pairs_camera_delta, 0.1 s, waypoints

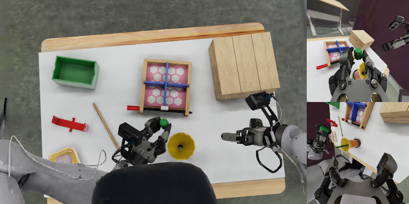R 236 84 1157, -65 -9 75, 75 -17 63, 120. L 31 66 1150, 58 -78 24, 77 42 -48, 24. Camera 1345, 0 -17 -99

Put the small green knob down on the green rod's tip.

R: position x=+0 y=+0 z=+0 rotation rx=-0.2 ry=+0.0 rz=-0.3 grip=+1 | L: position x=+20 y=+27 z=-9 rotation rx=+10.1 ry=-3.9 rz=+8.4 grip=-14
